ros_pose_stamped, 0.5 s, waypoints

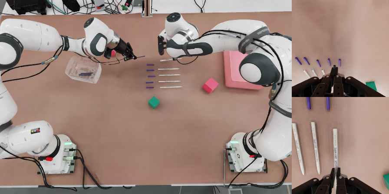R 560 -166 54, 1 -15 -99, 100 2 0, 9. L 536 95 103, -2 -57 -82, 100 -1 -2, 4. Camera -93 21 1040, 36 0 -93, -1 -100 -1
right_pose: {position: {x: 0.5603, y: -0.1663, z: 0.0540}, orientation: {x: 0.698, y: 0.712, z: -0.052, w: 0.056}}
right_gripper: {position: 0.0089}
left_pose: {position: {x: 0.5362, y: 0.0946, z: 0.1026}, orientation: {x: 0.677, y: 0.673, z: -0.217, w: 0.202}}
left_gripper: {position: 0.0039}

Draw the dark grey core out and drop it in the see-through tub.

right_pose: {position: {x: 0.5459, y: -0.1562, z: 0.0222}, orientation: {x: 0.698, y: 0.716, z: 0.006, w: -0.010}}
right_gripper: {position: 0.0001}
left_pose: {position: {x: 0.5067, y: 0.2797, z: 0.1419}, orientation: {x: 0.697, y: 0.710, z: -0.074, w: 0.075}}
left_gripper: {position: 0.0000}
